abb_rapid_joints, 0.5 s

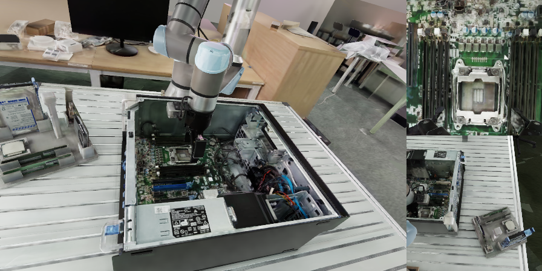R joints 59 -99 147 -141 -89 -121, 336 -41 42, 5 0 -100, -100 1 -5, 87. Camera 769 -226 506, -69 34 -63, 25 94 23
MoveAbsJ [58.7,-98.7,146.6,-141.1,-88.8,-120.8], vmax, fine, tool0;
g_MoveTo 86.6;

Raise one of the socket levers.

MoveAbsJ [58.8,-98.5,147.1,-141.7,-88.7,-122.3], vmax, fine, tool0;
